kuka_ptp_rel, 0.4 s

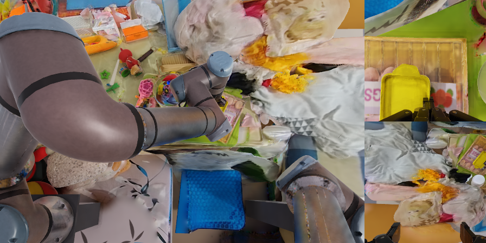R joints 45 -127 110 -95 -71 -41, 376 -478 634, 49 -2 -87, -1 100 -2, 87. L joints 29 -42 91 -138 -90 -34, 439 -104 94, 0 0 -100, 45 89 0, 2. Camera 80 4 958, 31 0 -95, 0 -100 0

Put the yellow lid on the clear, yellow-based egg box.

R: GRIP(87.6)
L: PTP_REL {A1 0.01, A2 0.46, A3 -0.01, A4 -0.46, A5 0.00, A6 0.01}
L: GRIP(0.0)
